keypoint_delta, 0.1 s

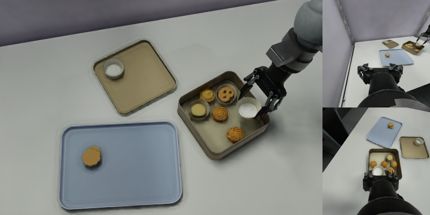R 221 930 420, -34 92 -22, -53 1 85, 61. L -292 842 98, 5 60 80, 100 -1 -5, 102. Camera 1005, 0 91 41, 100 0 0

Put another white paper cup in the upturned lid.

R489479507490500505500499501
